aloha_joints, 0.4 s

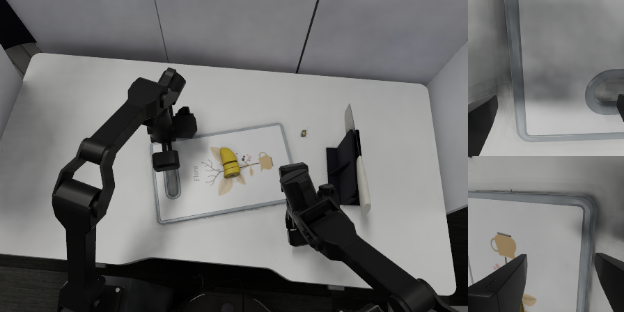R joints 34 84 37 -12 10 105, 291 -136 61, 53 14 -83, -80 -23 -55, 48. L joints -15 127 103 -68 1 60, 401 188 33, -5 1 -100, -96 -27 4, 86. Camera 36 -12 896, 38 2 -92, 9 -100 1
[-0.256, 2.209, 1.790, -1.195, 0.009, 1.040, 1.00, 0.594, 1.459, 0.650, -0.202, 0.181, 1.830, 0.56]

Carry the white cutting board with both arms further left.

[-0.256, 2.212, 1.763, -1.163, 0.008, 1.041, 1.00, 0.595, 1.489, 0.622, -0.143, 0.183, 1.829, 0.56]
